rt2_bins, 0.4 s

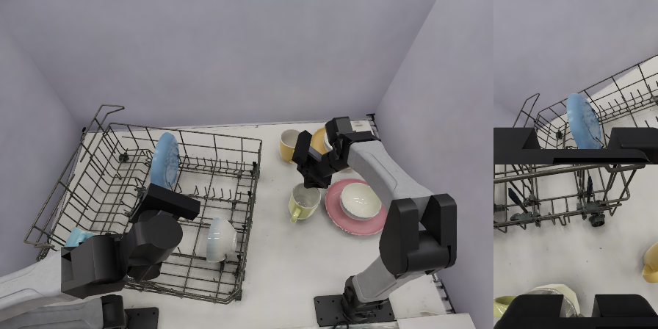R 320 -227 109, 19 54 -82, 93 -36 -1, 3. L 209 160 291, 98 -3 -21, -14 -82 -55, 23. Camera -105 -21 844, 57 -3 -82, -6 -100 0

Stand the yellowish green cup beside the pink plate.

0 128 128 128 128 128 128 255 128 128 128 128 128 128 179
